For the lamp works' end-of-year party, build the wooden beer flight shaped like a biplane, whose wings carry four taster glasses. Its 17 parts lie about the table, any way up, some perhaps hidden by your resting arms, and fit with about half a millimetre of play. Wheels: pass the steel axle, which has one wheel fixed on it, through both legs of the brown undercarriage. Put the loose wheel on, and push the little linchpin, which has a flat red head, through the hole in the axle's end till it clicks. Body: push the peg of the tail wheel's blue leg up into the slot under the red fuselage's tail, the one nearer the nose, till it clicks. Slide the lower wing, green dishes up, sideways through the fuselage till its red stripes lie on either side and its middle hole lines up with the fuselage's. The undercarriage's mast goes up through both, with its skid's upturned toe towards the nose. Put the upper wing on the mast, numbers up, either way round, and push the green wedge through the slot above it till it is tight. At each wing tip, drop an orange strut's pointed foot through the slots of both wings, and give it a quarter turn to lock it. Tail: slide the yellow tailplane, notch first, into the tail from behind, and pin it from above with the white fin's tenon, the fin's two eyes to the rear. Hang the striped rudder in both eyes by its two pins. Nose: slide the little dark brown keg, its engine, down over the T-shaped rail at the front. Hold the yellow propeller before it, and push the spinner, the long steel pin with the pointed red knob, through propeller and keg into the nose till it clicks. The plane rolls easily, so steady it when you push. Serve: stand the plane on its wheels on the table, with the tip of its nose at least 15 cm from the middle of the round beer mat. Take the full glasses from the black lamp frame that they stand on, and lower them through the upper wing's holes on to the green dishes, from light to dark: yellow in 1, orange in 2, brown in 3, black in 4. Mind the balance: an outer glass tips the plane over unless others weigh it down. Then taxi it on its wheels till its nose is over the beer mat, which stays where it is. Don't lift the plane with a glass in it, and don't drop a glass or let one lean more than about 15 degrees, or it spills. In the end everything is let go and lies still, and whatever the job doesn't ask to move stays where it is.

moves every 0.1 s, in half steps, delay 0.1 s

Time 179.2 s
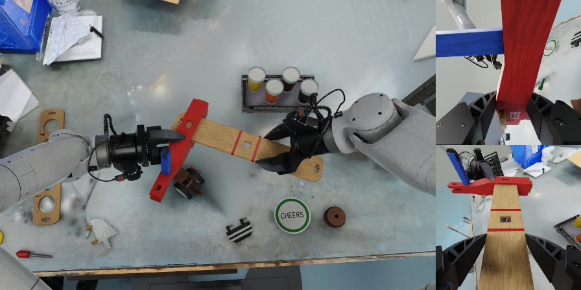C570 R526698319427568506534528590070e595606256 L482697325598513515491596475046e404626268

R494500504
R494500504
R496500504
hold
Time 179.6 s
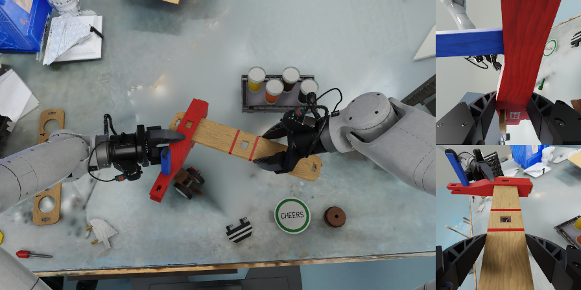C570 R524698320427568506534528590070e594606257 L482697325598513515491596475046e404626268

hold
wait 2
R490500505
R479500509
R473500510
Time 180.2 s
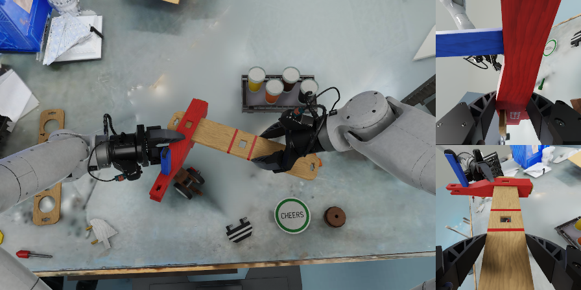C570 R522698320427568506534528590070e593606258 L482697325598513515491596475046e404626268

R483500507
R483500507
R477500508
R471500512
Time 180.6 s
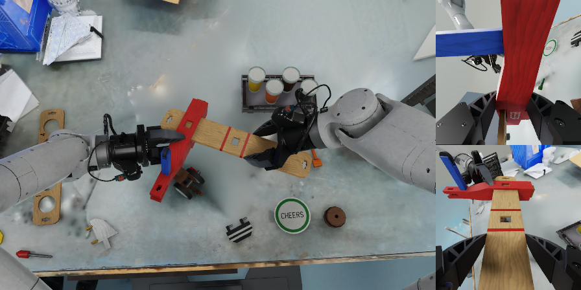C570 R518698322427568506534528590070e591606261 L482697325598513515491596475046e404626268

R483498507
R483498507
R477500508
R471500512
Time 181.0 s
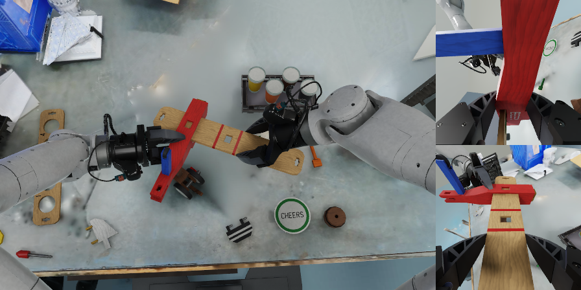C570 R514698324427568506534528590070e588606263 L482697325598513515491596475046e405626268

R483500507
R483500507
R479500509
R473500510
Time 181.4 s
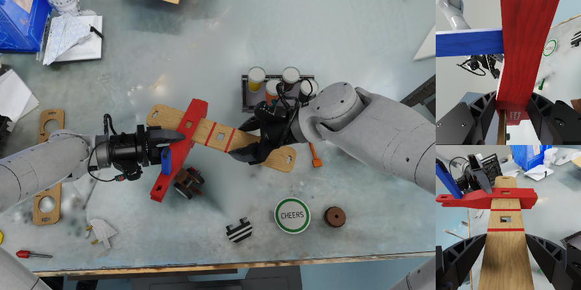C570 R510698325427568506534528590070e586606265 L482697325598513515491596475046e405626268

R483500507
R483500507
R481500509
R479500509
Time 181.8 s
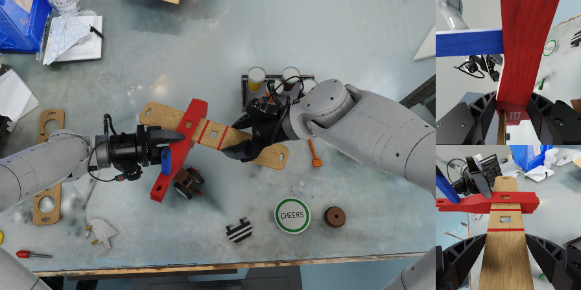C570 R506698327427568506534528590070e583606268 L482697325598513515491596475046e404626268

R481500509
R483500507
R485500507
R485500507
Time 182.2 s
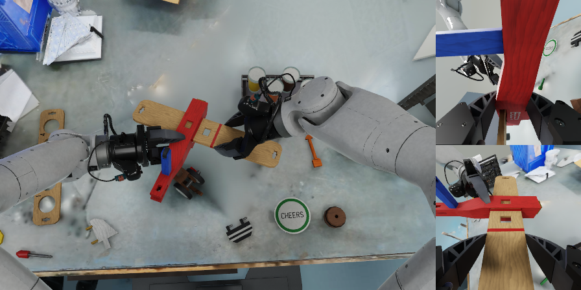C570 R502698328427568506534528590070e581607269 L482697325598513515491596475046e404626268

R485500507
R488500505
R490500505
R494500504
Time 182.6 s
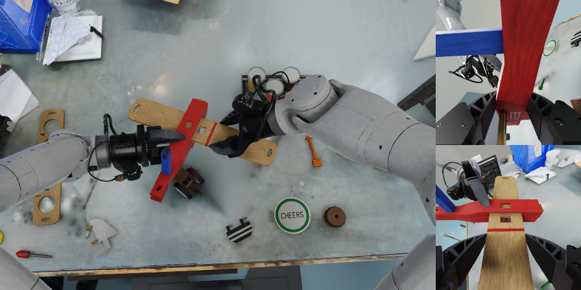C570 R499698329427568506534528590070e579607271 L482697325598513515491596475046e404626268

R494500504
R494500504
R494500504
R494500504
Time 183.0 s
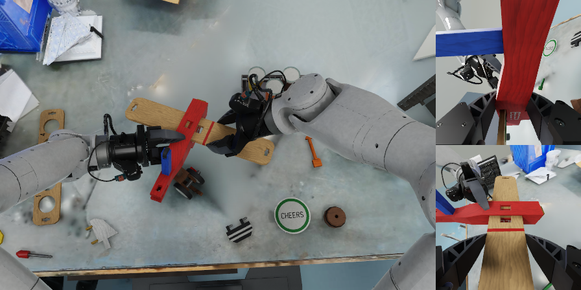C570 R498698329427568506534528590070e578607271 L482697325598513515491596475046e405626268

R494500504
R494500504
R494500504
R494500504
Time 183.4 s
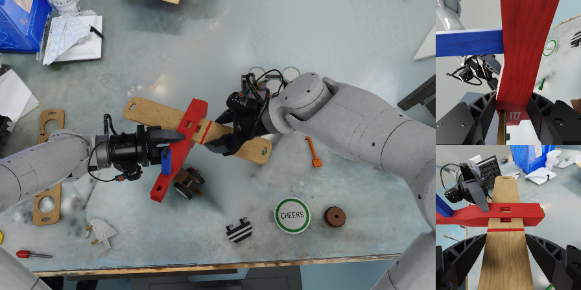C570 R497698330427568506534528590070e577607272 L482697325598513515491596475046e405626268

R494502504
R494502504
R494500504
R494500504
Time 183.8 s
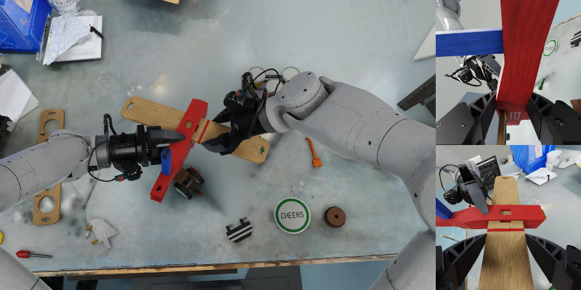C570 R495698330427568506534528590070e576607273 L482697325598513515491596475046e405626268

R496500504
hold
hold
hold
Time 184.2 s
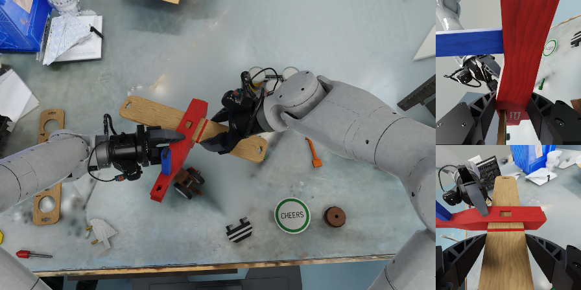C570 R494698331427568506534528590070e576607273 L482697325598513515491596475046e404626268

R500502502
R496502502
R494500504498500498490
R494500504
R496500504
R496502504
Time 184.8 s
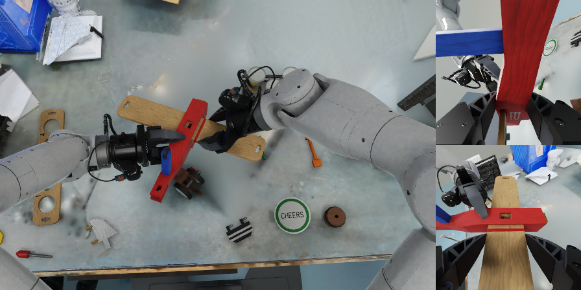C570 R493698331428569505534528590070e574607274 L482697325598513515491596475046e404626268

R496502504
R496502502
R498502502
hold
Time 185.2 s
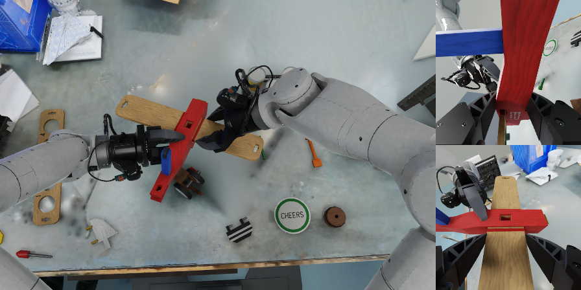C570 R492698331428569505534528590070e574608274 L482697325598513515491596475046e404626268

hold
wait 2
R502502500500500500514
R500500500500500500513
R500500500500500500511
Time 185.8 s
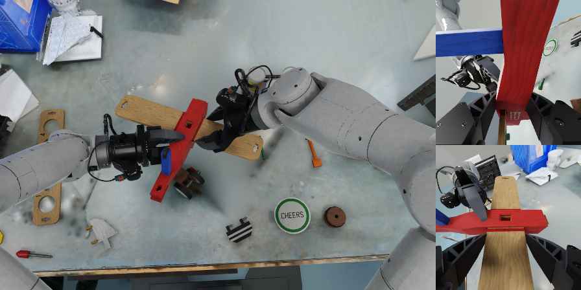C570 R492698332428569506534528590081e574608274 L482697325598513515491596475046e404626268

hold
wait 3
R508492497
R514486497
R520482499
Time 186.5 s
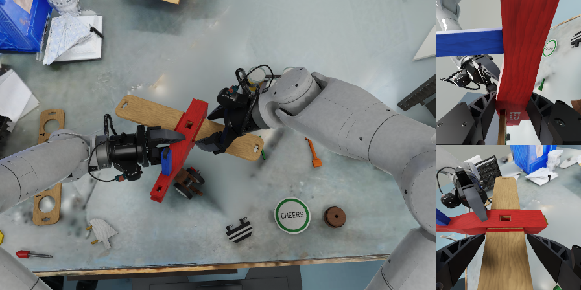C570 R493697332428569505534528590082e575607273 L482697325598513515491596475046e405626268

R520482497
R520484499
R520484499
R512490499
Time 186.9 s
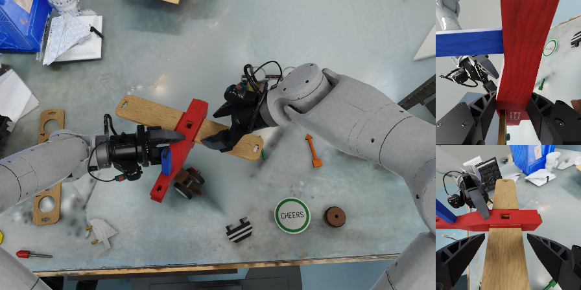C570 R497693331428569505534528590082e576606271 L482697325598513515491596475046e405626268

R504496498
hold
hold
hold
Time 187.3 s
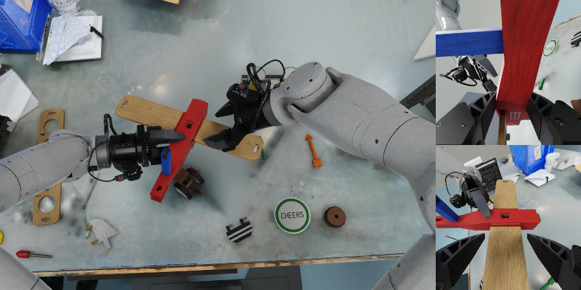C570 R497693331428569505534528590082e578606271 L482697325598513515491596475046e405626268

R513496511504500502500e506504500
R542490537511498509500e524512500
R586484566521496513500e546526499
R631492573527494514500e564538496
R666510560529492512500e575546491
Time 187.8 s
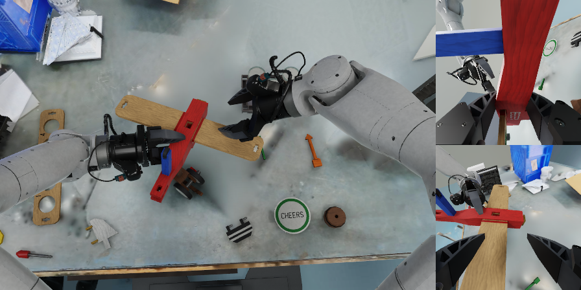C570 R512690341422561510526517595082e585610270 L482697325598513515491596475046e405626268

R684534535526490504500e575552487
R680550506520490497500e565550484
R651550488512490495500e551540485
R597540487504494494500e531528490
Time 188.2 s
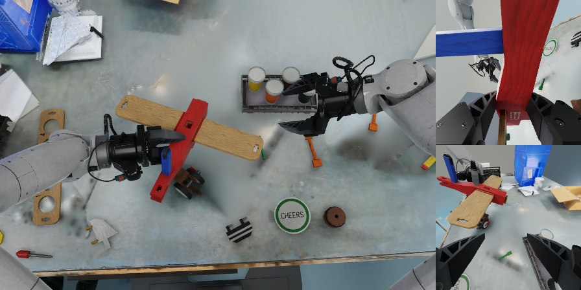C570 R547698343421560512517503599082e597618267 L482697325598513515491596475046e405626268

R538516497e512512497
R508502501
hold
hold
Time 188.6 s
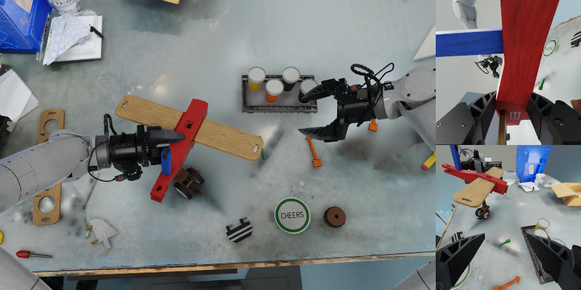C570 R552700343421560512516502599082e599622268 L482697325598513515491596475046e405626268

hold
R484520493500494498500e497508510
R442564476500478494500e486526533
R391606452500460494500e474550558
R360622430500450498500e467568568
R365606424500454504500e468572560
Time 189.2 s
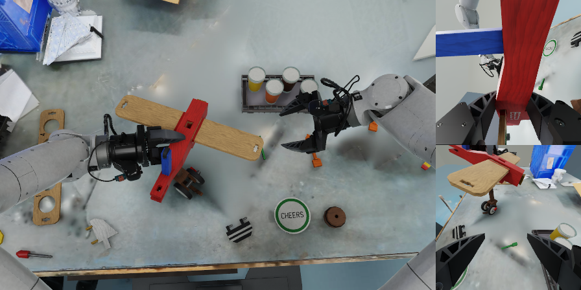C570 R535719334424564494492500600082e596628275 L482697325598513515491596475046e405626268

R404566443499468508500e477552539
R456524475500486506500e489524517
R488502497
R496498504
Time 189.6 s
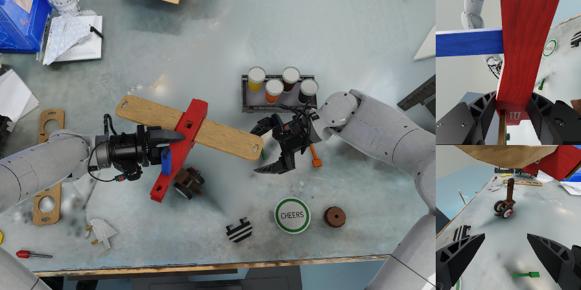C570 R523727327423562483478500598082e593636281 L482697325598513515491596475046e405626268

R496498502
R498498502
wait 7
L500500502e498500500
L497500512502496502490e498500498
L496498526504490502490e496500496
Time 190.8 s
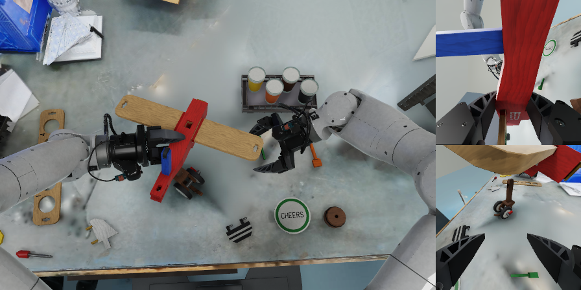C570 R523727327423561483478500598082e593636281 L482698326598514516490596475046e404626268

L491496539506486504490e494498494
L488494551506482506490e494498494
L483492565506476506490e495496492
L477490575505472508490e493496489
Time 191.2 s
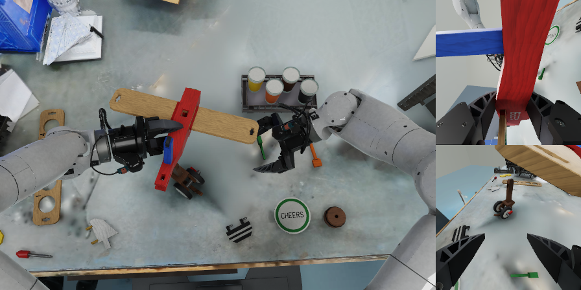C570 R523727327423561483478500598082e593636281 L479697336594518529489597476046e403625267

L468490580503470508490e491496489
L460488583499466508490e491496487
L452490585495464508490e489496485
L446488582491462507490e489496485
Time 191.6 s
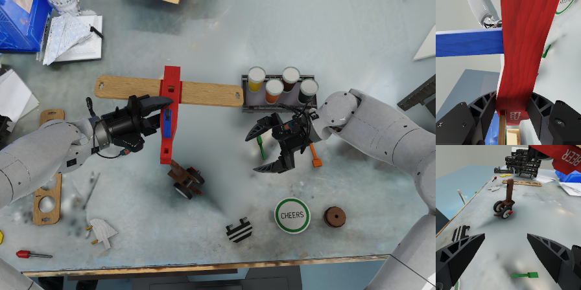C570 R523727327423561483478500598082e593636281 L471697353583525550488595472046e402625265

L440488578486460505490e489494483
L437488568480460501490e489494483
L436492558476460498490e489496483
L439494544472462494490e487496483
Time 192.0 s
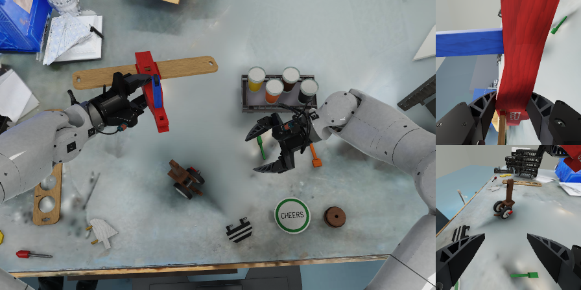C570 R523727327423561483478500598082e593636281 L457698368563537568497589454046e400624262

L448496528469466490490e487496483
L457496513463468485490e489496483
L472494498461472481490e489496481
L487490487461478477490e489498483
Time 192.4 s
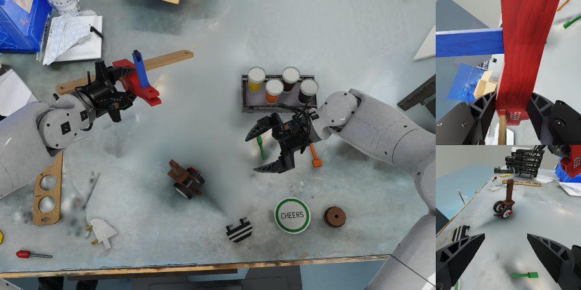C570 R523727327423561483478500598082e593636281 L448699370551552569519571432046e398623259

L502484476460484473490e489500483
L516476467460488469490e489500483
L529466462462492465490e491498485
L537458458464498465490e491498485
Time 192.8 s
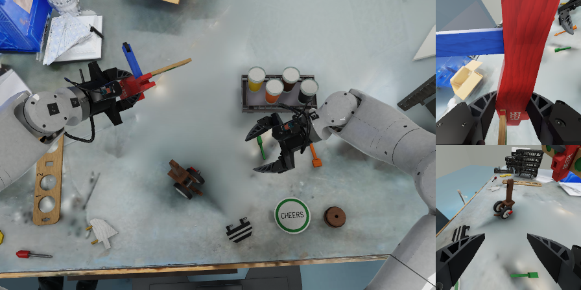C570 R523727327423561483478500598082e593636281 L451697362558560556539540417046e396623255

L541450459468500466490e491500485
L543444459472502466490e491500487
L541440459476506466490e493500487
L537440462480506469490e495500490
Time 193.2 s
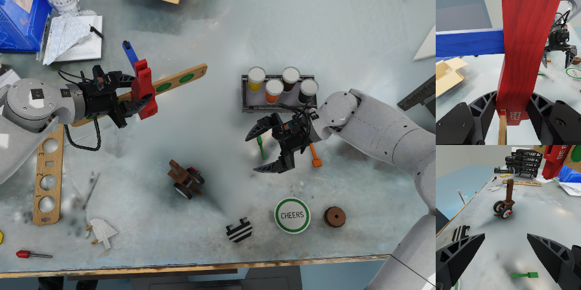C570 R523727327423561483478500598082e593636281 L460687353573554541543510410046e394623253

L532444468484506475490e495500492
L526450474487506479490e496500494
L519460481491506483490e496500496
L509476489495504490490e498502496
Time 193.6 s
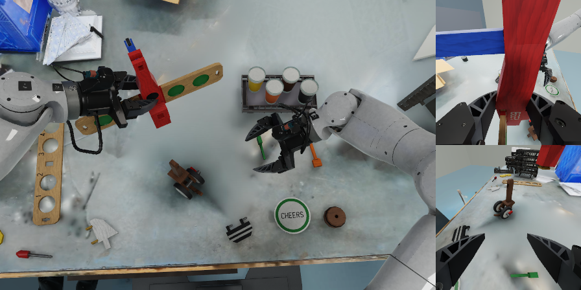C570 R523727327423561483478500598082e593636281 L466677347582546533540494409046e394623252

L504488496e498500498
hold
hold
hold
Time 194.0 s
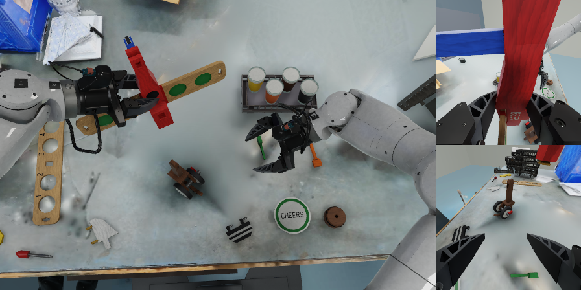C570 R523727327423561483478500598082e593636281 L466676347583545532539492408046e394623252

hold
L500506494494498498490e498502500
L499524484475496488490e500508506
L500544468452494477490e501514516
L499556460436492468490e502520524
L501548458427490459490e504526526
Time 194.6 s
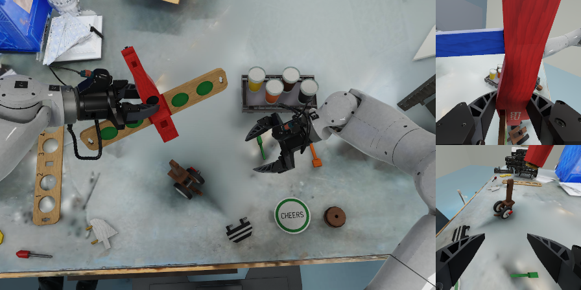C570 R523727327423561483478500598082e593636281 L467682341589539523539459418046e394626254

L500534466425488453490e504528528
L496518478429486451490e504530526
L489508489439486454490e504528522
L486500499455488461490e505522518
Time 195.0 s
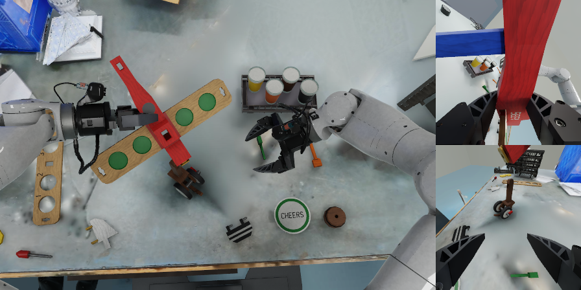C570 R523727327423561483478500598082e593636281 L466684337597515518521414454046e394630259

L488502501474494476490e503516512
L496504500491498491490e502508506
hold
hold
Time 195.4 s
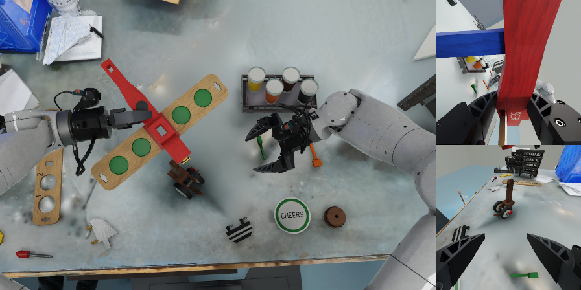C570 R523727327423561483478500598082e593636281 L464684337598507520514408464046e395633261

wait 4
L505528490487496491490e500512506
L512596471458482475490e499538516
L510662447432470467490e498560522
L504654440437472478490e499554516
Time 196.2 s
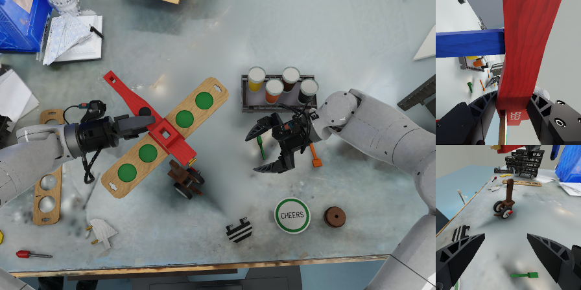C570 R523727327423561483478500598082e593636281 L466699333595498532501401489046e395637263

L502580464468488492490e500526506
L503518490494498498490
hold
hold
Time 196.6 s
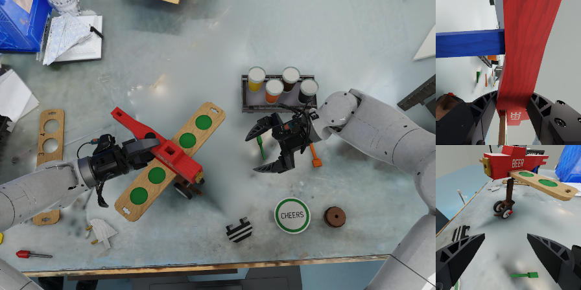C570 R523727327423561483478500598082e593636281 L466709329593499538498400503046e394642264

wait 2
L498504498
L498508498
L498512498500502498490
L500512498
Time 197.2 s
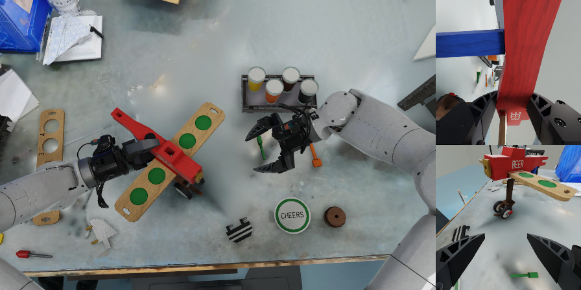C570 R523727327423561483478500598082e593636281 L466710329593498537497400502046e394644264

L500516496e490524493
L500514496500500498490e489524489
L494510500
L498510498
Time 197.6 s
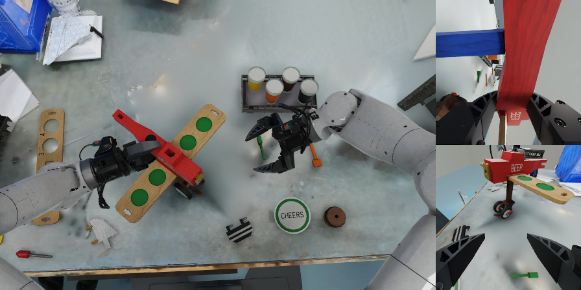C570 R523727327423561483478500598082e593636281 L466713328593497537496400502046e394647264

L500508498
L500508498
L500508500
L500506500e493514491
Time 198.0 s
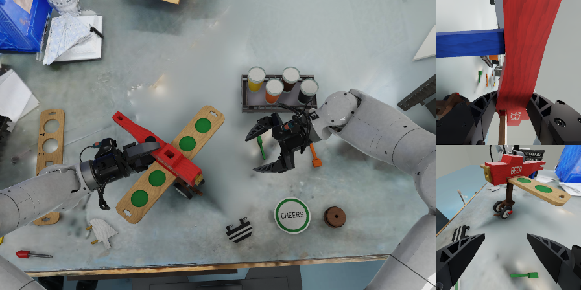C570 R523727327423561483478500598082e593636281 L465714328593497537496400502046e393649264

L502506498e491514489
L498508500
L498510498
L500508498
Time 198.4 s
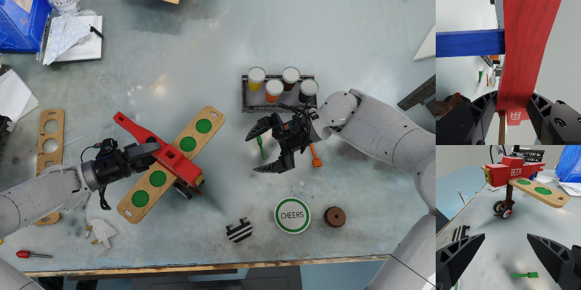C570 R523727327423561483478500598082e593636281 L466715328593497537496400502046e393650263

L502508498
L502508500
L500508500
L500506500e494512494
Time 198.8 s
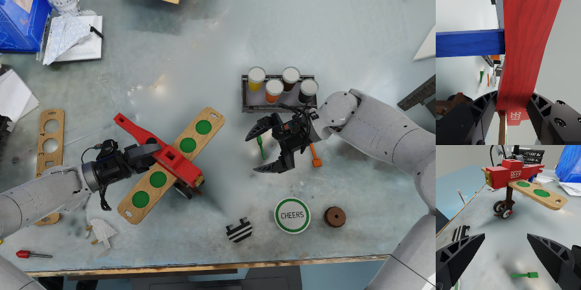C570 R523727327423561483478500598082e593636281 L466717328593497537496400502046e393651264

L502506498e493512491
L498506498
L498508498
L498508500
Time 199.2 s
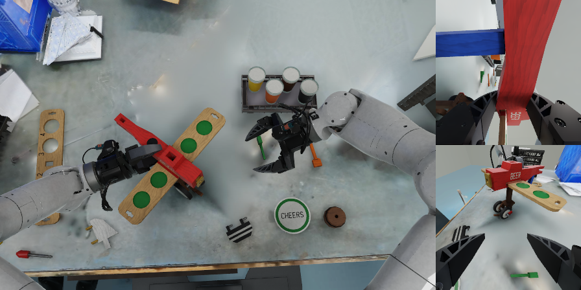C570 R523727327423561483478500598082e593636281 L466718328593497537496400502046e393653263

L500506500
L502506498
L502506498
L500506500
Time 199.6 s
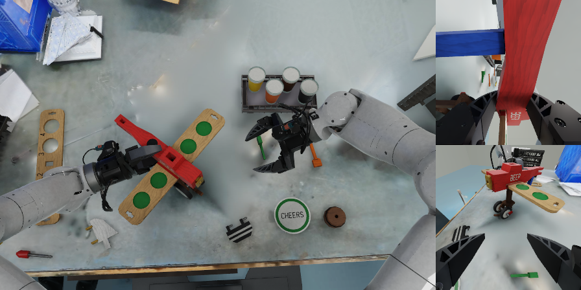C570 R523727327423561483478500598082e593636281 L466719328593497537496400502046e393654263

L500504500
L500506500e494510494
L502506498e495512492
L498504498
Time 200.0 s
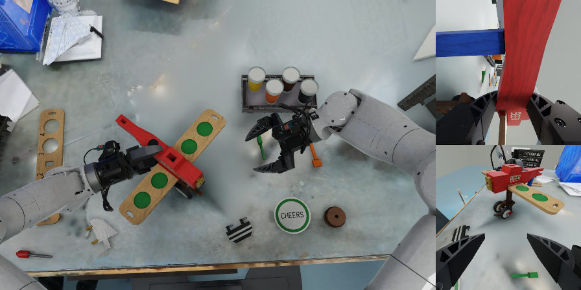C570 R523727327423561483478500598082e593636281 L466719328593497537496400502046e393655263

hold
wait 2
L500510498
L502518498502502502490
L504524496
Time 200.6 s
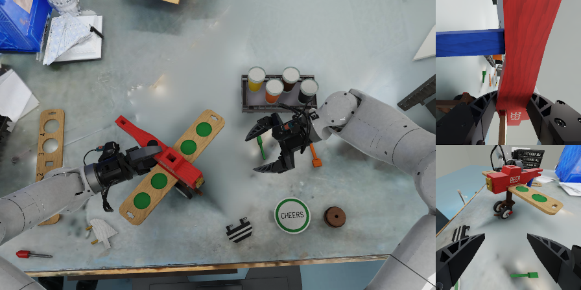C570 R523727327423561483478500598082e593636281 L466721328593497537497400501046e393656263

L506522498502500502490
L506524496502500504490
L506522498
L504518498
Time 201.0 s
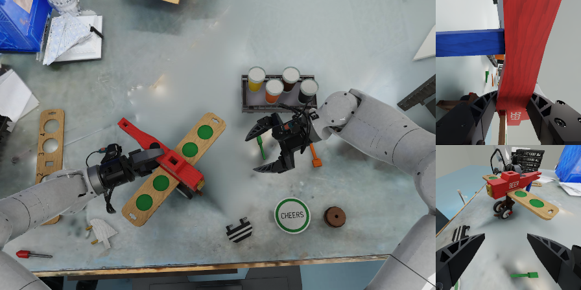C570 R523727327423561483478500598082e593636281 L467724328593497537497400500046e394658265

L502524496
L502530496502502506490e500516498
L502532496501502508490e498516496
L498536494497500508490
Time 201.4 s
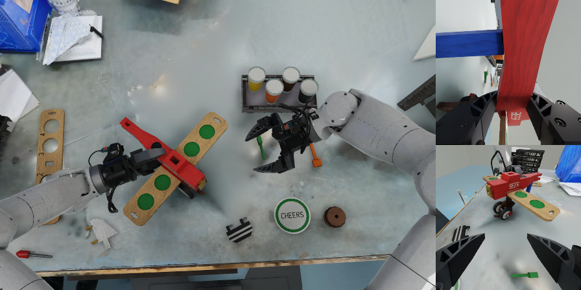C570 R523727327423561483478500598082e593636281 L468724329593495536496400497047e394660265

L497540492495500508490
L497544492495500510490
L498524494
L500516496
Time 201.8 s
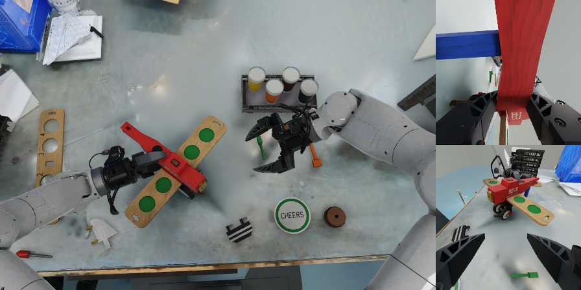C570 R523727327423561483478500598082e593636281 L467730328593499536499400499046e395662265

L500514498
L500514498
L500514498
L500514498
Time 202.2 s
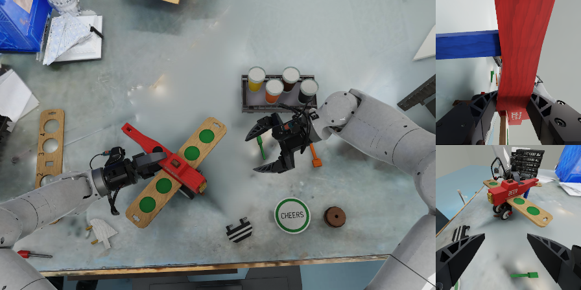C570 R523727327423561483478500598082e593636281 L467731328593499536499400499046e395664265

L500512498e496514494
L500512498e497514492
L496510498
L498510498
